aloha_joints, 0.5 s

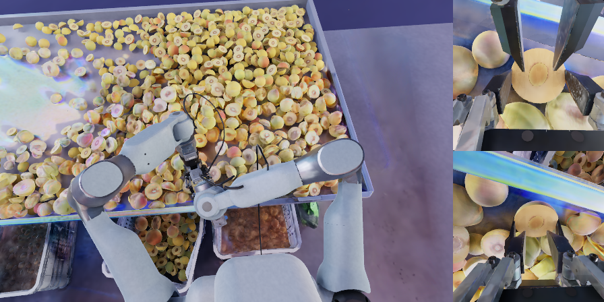R joints -133 -83 105 111 -14 2 -70, 388 125 457, 39 15 -91, -34 94 0, 28. L joints 132 63 -75 -76 -52 -45 85, 394 129 428, -54 -18 -82, -31 95 0, 60. Camera 76 51 1461, 43 -3 -90, -8 -100 -1
[2.298, 1.099, -1.307, -1.328, -0.912, -0.778, 1.475, 0.59, -2.329, -1.455, 1.827, 1.934, -0.241, 0.031, -1.217, 0.27]

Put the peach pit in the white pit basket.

[2.297, 1.100, -1.304, -1.328, -0.913, -0.779, 1.474, 0.54, -2.359, -1.469, 1.794, 1.921, -0.276, 0.018, -1.196, 0.27]
